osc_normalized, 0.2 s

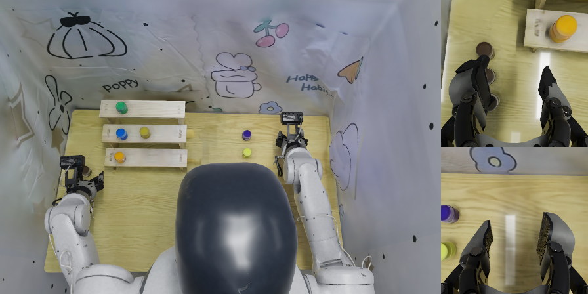R 524 -236 110, 76 -1 -64, 0 -100 1, 55. L 375 427 125, 71 5 -70, 7 -100 0, 54. Camera 28 10 1288, 36 -1 -93, -1 -100 0

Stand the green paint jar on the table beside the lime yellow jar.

[0.000, 0.000, 0.000, 0.000, 0.000, 0.000, 0.10, 0.194, -0.121, 0.155, -0.005, -0.018, -0.025, 0.09]
